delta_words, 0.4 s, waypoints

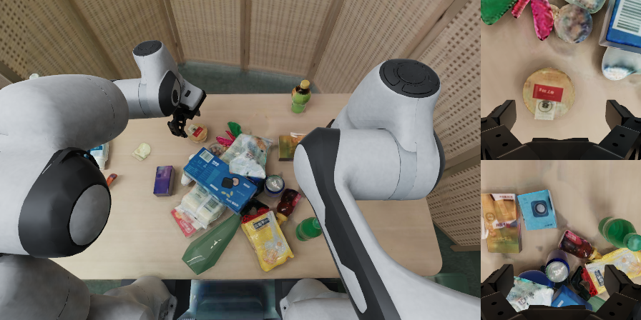R 203 586 217, 1 100 3, -1 3 -100, 85. L -180 792 438, 13 99 -8, -42 -2 -91, 85. Camera 905, -1 93 36, 100 1 0

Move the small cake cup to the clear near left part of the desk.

L right 5 down 47 away 16 cw 4 tipright 1
